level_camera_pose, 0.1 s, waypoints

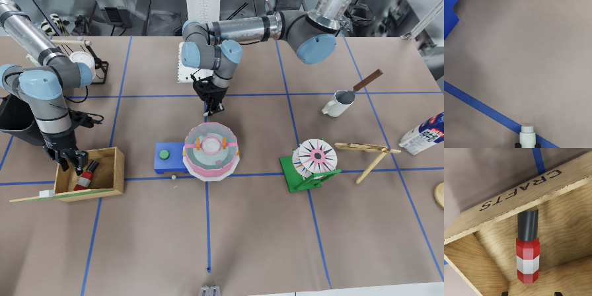R -470 704 232, -13 89 -45, 96 0 -27, 50. L -21 802 542, -24 96 -15, -52 0 85, 16. Camera 823, 4 91 42, 100 -4 0
R382676308487589455596500473050 L495700385476596485448500585016

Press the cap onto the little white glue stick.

L495693385475596484448500585000
